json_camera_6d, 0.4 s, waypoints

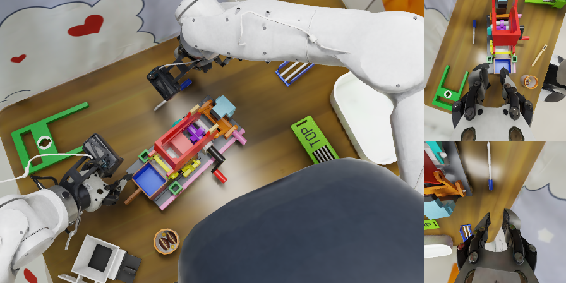R -49 -190 933, -17 6 98, -64 -76 -7, 27. L -189 64 838, 51 -32 79, 69 71 -16, 22. Camera 1030, 0 -21 -98
{"right": {"position": [-0.049, -0.190, 0.933], "rotation": [-0.745, 0.645, -0.173, -0.644, -0.762, -0.067], "gripper": 0.027}, "left": {"position": [-0.189, 0.064, 0.838], "rotation": [0.509, -0.631, -0.586, 0.691, 0.705, -0.158], "gripper": 0.022}}

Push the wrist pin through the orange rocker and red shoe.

{"right": {"position": [-0.064, -0.163, 1.043], "rotation": [-0.751, 0.644, -0.144, -0.642, -0.764, -0.068], "gripper": 0.026}, "left": {"position": [-0.189, 0.064, 0.838], "rotation": [0.508, -0.631, -0.586, 0.692, 0.705, -0.158], "gripper": 0.022}}
